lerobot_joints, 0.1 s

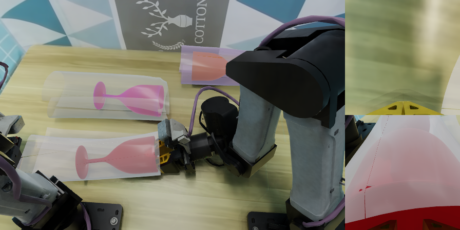R joints 41 117 18 72 -56 -21, 140 74 27, -18 95 -26, 98 17 -5, 19. L joints 59 77 38 -51 0 50, 98 393 34, 0 1 -100, 14 -99 -1, 0. Camera -82 1 551, 54 6 -84, 6 -100 -3
{"right_j1.pos": 41.0, "right_j2.pos": 117.5, "right_j3.pos": 17.5, "right_j4.pos": 72.2, "right_j5.pos": -56.4, "right_j6.pos": -20.7, "right_grip.pos": 20, "left_j1.pos": 58.5, "left_j2.pos": 77.2, "left_j3.pos": 38.3, "left_j4.pos": -50.9, "left_j5.pos": -0.5, "left_j6.pos": 50.1, "left_grip.pos": 0}

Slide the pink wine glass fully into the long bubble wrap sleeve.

{"right_j1.pos": 43.3, "right_j2.pos": 118.2, "right_j3.pos": 19.6, "right_j4.pos": 74.6, "right_j5.pos": -52.6, "right_j6.pos": -19.2, "right_grip.pos": 19, "left_j1.pos": 58.6, "left_j2.pos": 77.2, "left_j3.pos": 38.5, "left_j4.pos": -51.2, "left_j5.pos": -0.2, "left_j6.pos": 50.2, "left_grip.pos": 0}
